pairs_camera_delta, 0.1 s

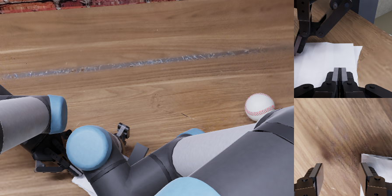R -72 132 952, 10 18 98, -46 88 -11, 40. L -168 168 936, 72 66 20, -51 70 -49, 1. Camera 888, 0 -58 -81

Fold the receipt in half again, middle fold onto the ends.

R: position x=+0 y=+0 z=+0 grip=+1 | L: position x=+0 y=+2 z=+2 rotation rx=-0.2 ry=+0.0 rz=+0.0 grip=-1
